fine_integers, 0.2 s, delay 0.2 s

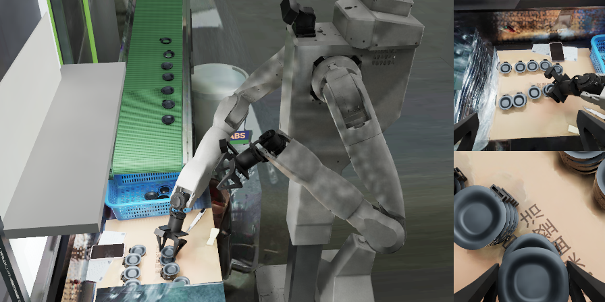R 583 145 48, 29 45 -84, 82 -57 -3, 61. L 383 241 474, 79 1 -61, 1 -100 -1, 89. Base. Head -6 61. Camera 434 1464 1418, -5 -82 -56, -100 6 0
58281,14532,4812,-24651,-12705,-7019,6088,38311,24092,47414,-28088,-123,-13794,8909,0,0,0,-1002,10577

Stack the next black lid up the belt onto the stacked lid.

58876,14931,3742,-24720,-12733,-7039,5505,38315,24105,47435,-28095,-132,-13801,8909,0,0,5,-1002,10585
